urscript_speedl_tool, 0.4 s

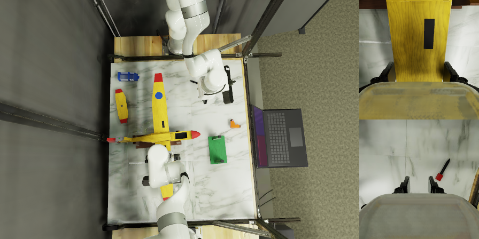R 110 1133 337, -14 99 8, -11 -10 99, 36. L -74 1154 -6, 1 100 -9, 100 -1 9, 76. Camera 1284, 0 98 17, 100 0 0

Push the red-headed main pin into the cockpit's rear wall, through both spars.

speedl(in_tool([-0.074, 0.064, 0.125, 0.02, 0.04, 0.62]), a=5) # right
rq_move(153) # right
speedl(in_tool([0.000, 0.000, 0.000, 0.00, 0.00, 0.00]), a=5) # left
rq_move(155) # left
